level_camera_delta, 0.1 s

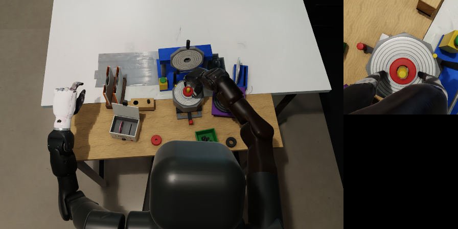R 86 1080 573, -21 96 -17, -53 3 85, 52, tips -19 75 184, -19 140 191, -27 87 128, -44 92 126, -64 97 121. L -313 939 510, 38 45 81, -8 -85 51, 20, tips -2 104 163, -4 150 168, 13 111 115, 30 104 112, 46 110 111. Camera 1180, 1 92 40, 100 -1 0

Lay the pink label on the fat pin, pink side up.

R534457495506504518506i500500500 L514521488503509525496
